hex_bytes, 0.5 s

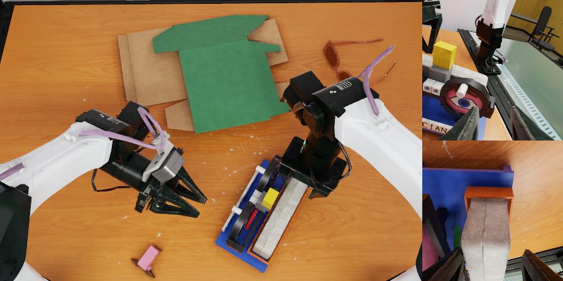R 155 752 227, -13 96 -23, 86 -1 -51, 49. L -38 689 176, 87 15 -47, -40 -34 -85, 27. Camera 850, -2 92 40, 100 2 0

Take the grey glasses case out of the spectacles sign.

801803899800800800767800800800800800800B31
